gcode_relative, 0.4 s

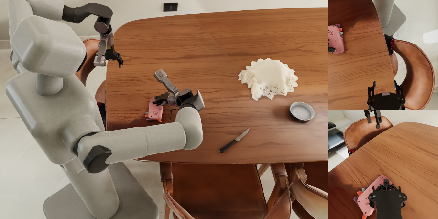R 441 78 38, -6 77 -64, 100 7 -1, 2. L 364 341 112, 0 0 -100, -71 70 0, 70. Camera -85 -644 1162, 37 46 -81, 78 -62 0

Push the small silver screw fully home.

T1 G91 G1 X-0.2 Y2.3 Z0.7 A-10.3 B-0.4 C0.1 S0.0
T2 G91 G1 X0.0 Y0.0 Z0.0 A0.0 B0.0 C0.0 S70.4
